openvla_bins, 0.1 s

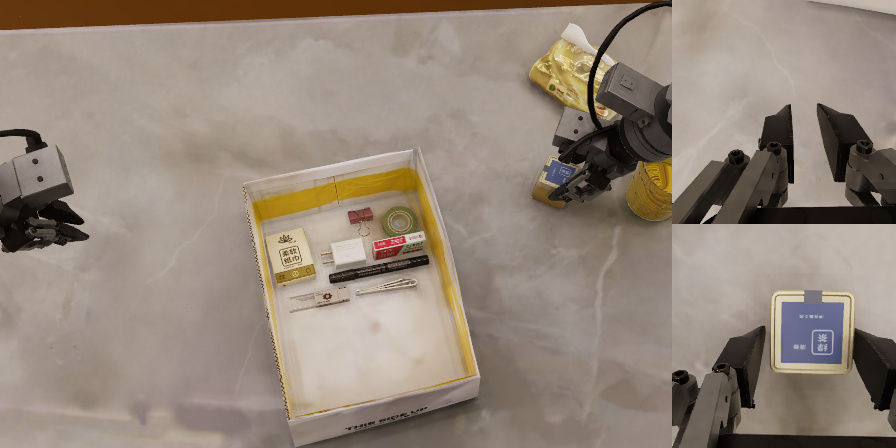R 307 -60 1145, -31 25 92, 41 -84 37, 54. L -285 5 926, 38 21 90, 38 85 -36, 20. Camera 1064, 0 -40 -92

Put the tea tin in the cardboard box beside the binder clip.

128 128 128 129 128 127 84 128 128 128 128 128 128 50
